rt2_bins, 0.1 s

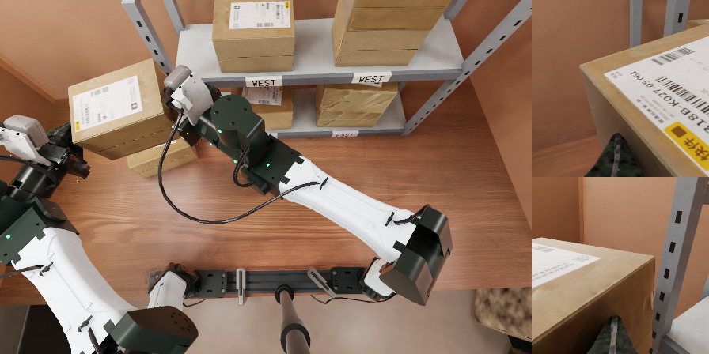R 351 197 406, 63 78 3, 78 -63 6, 0. L 305 376 388, 96 -28 -9, -29 -96 -4, 0. Camera 50 10 786, 33 3 -94, -2 -100 -4

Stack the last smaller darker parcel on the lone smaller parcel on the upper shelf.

0 129 112 141 129 128 124 255 131 112 140 126 127 125 255
